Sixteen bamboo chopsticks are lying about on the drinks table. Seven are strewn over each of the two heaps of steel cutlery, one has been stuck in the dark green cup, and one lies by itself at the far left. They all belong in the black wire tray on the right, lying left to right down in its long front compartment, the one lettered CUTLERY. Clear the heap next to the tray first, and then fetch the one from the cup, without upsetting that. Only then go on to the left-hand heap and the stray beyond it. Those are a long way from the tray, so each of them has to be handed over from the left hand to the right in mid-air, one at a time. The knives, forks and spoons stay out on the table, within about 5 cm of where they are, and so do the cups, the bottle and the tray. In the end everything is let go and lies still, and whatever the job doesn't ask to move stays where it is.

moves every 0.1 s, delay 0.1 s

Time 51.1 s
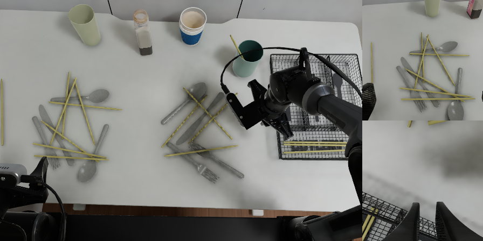C570 R557695321501600504449497586014 L426648286502554584600502497100

R460498516501485497500
R463497515501486497500
R474497511501489498500
R478496509502491498500
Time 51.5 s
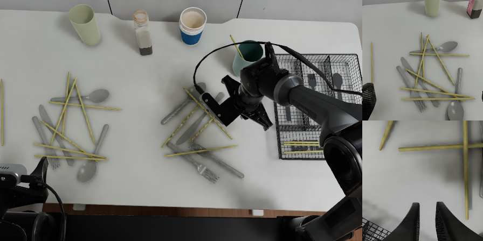C570 R544696326502600505437497578014 L426648286502554584600502497100

R481497509501492498500
R481496509501493498500
R484496508501494498500
R487496506501495498500
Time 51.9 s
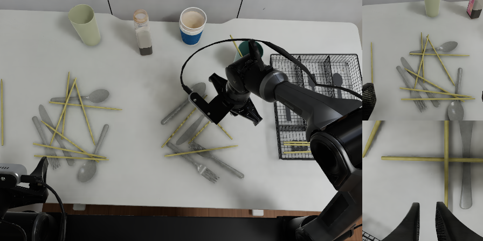C570 R538697328502600505432498573014 L426648286502554584600502497100

R489496505501495498500
R490496505502496498500
R490496505502496499500
R490495506502496499500
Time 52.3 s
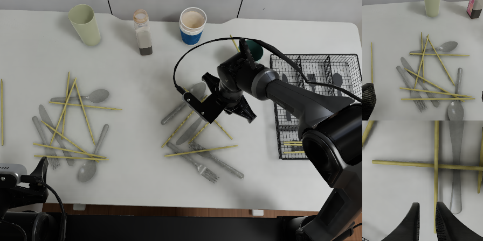C570 R535697329503600505429498571014 L426648286502554584600502497100

R491495506501497499500
R493495504501497499500
R496495502501497499500
R498496502
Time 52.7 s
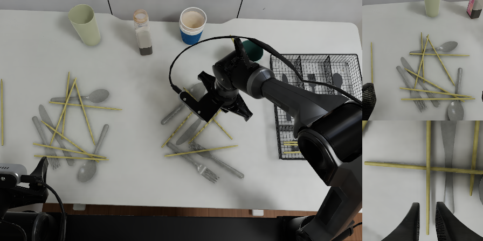C570 R533697330503600506428498569014 L426648286502554584600502497100

R498496502
R498496502
R498495502
R499496502
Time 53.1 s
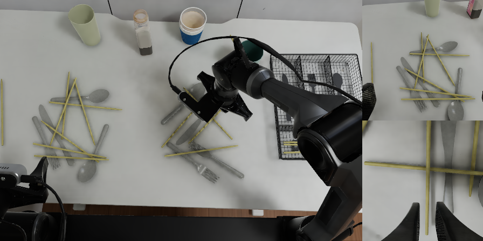C570 R532697330503600506427498569014 L426648286502554584600502497100

R499497501
R500498501
hold
hold
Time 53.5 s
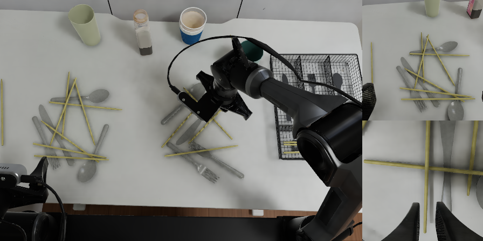C570 R532696331504600506427498568014 L426648286502554584600502497100

hold
R500514501500501500506
R501529502501502499506
R501528502
R501533500
R500537499
